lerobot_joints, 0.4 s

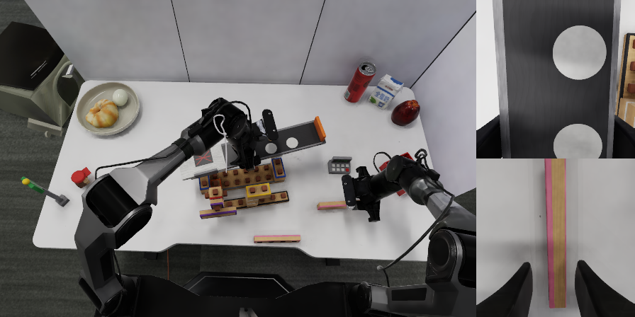R joints -8 94 -45 12 48 -112, 249 -302 60, -1 17 -98, 99 11 1, 29. L joints -40 115 -101 -3 64 36, 348 -9 156, 15 -22 -96, -96 -27 -9, 70. Camera 2 0 859, 42 3 -91, 4 -100 -1
{"right_j1.pos": -8.4, "right_j2.pos": 94.0, "right_j3.pos": -45.0, "right_j4.pos": 11.5, "right_j5.pos": 48.1, "right_j6.pos": -111.7, "right_grip.pos": 29, "left_j1.pos": -40.4, "left_j2.pos": 114.7, "left_j3.pos": -100.6, "left_j4.pos": -3.4, "left_j5.pos": 63.5, "left_j6.pos": 36.0, "left_grip.pos": 70}

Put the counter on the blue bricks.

{"right_j1.pos": -8.4, "right_j2.pos": 94.0, "right_j3.pos": -45.0, "right_j4.pos": 11.5, "right_j5.pos": 48.1, "right_j6.pos": -111.7, "right_grip.pos": 30, "left_j1.pos": -42.0, "left_j2.pos": 117.7, "left_j3.pos": -99.9, "left_j4.pos": -5.0, "left_j5.pos": 63.5, "left_j6.pos": 38.3, "left_grip.pos": 29}
